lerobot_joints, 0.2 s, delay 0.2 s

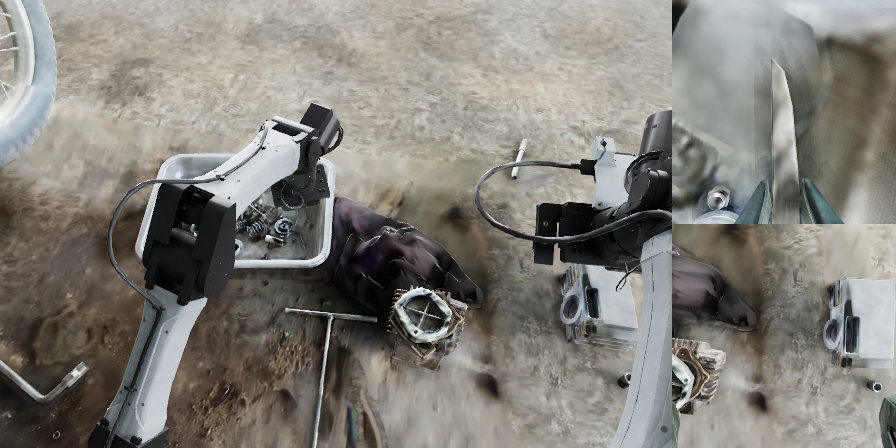R joints -13 78 98 -85 -6 -11, 272 -299 304, 44 0 -90, -1 -100 -1, 98. L joints -20 140 122 -59 -11 -39, 506 97 39, 27 9 -96, 34 -94 0, 17. Camera -100 -39 830, 58 6 -81, 11 -99 0
{"right_j1.pos": -13.4, "right_j2.pos": 77.7, "right_j3.pos": 97.9, "right_j4.pos": -84.8, "right_j5.pos": -6.0, "right_j6.pos": -11.2, "right_grip.pos": 100, "left_j1.pos": -20.4, "left_j2.pos": 140.5, "left_j3.pos": 122.1, "left_j4.pos": -58.7, "left_j5.pos": -10.5, "left_j6.pos": -39.2, "left_grip.pos": 17}

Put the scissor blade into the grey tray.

{"right_j1.pos": -13.4, "right_j2.pos": 77.7, "right_j3.pos": 97.9, "right_j4.pos": -84.8, "right_j5.pos": -6.0, "right_j6.pos": -11.2, "right_grip.pos": 100, "left_j1.pos": -20.9, "left_j2.pos": 141.0, "left_j3.pos": 121.7, "left_j4.pos": -58.1, "left_j5.pos": -10.7, "left_j6.pos": -39.1, "left_grip.pos": 9}
